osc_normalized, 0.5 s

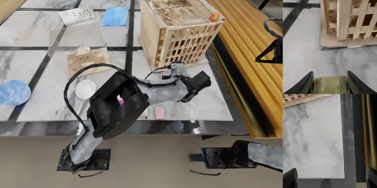R 279 -356 319, 49 1 -87, -1 -100 -2, 80. L 369 -67 112, 86 19 -47, 20 -98 -4, 39. Camera 5 75 574, 49 -2 -87, -1 -100 1

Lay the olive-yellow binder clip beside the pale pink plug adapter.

[0.000, 0.000, 0.000, 0.000, 0.000, 0.000, -0.63, -0.751, -0.218, -0.280, 0.020, -0.020, -0.325, 0.32]
